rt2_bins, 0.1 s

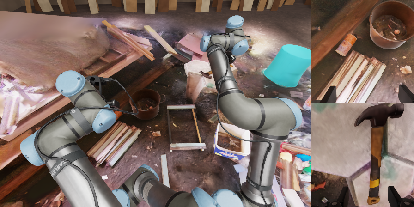R 801 -415 367, 28 -21 -94, 88 44 17, 60. L 371 299 400, 44 -1 -90, 1 -100 1, 87. Camera -70 53 946, 65 1 -76, 0 -100 -2

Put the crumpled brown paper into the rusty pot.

0 129 128 126 128 128 128 79 128 128 128 128 128 128 0
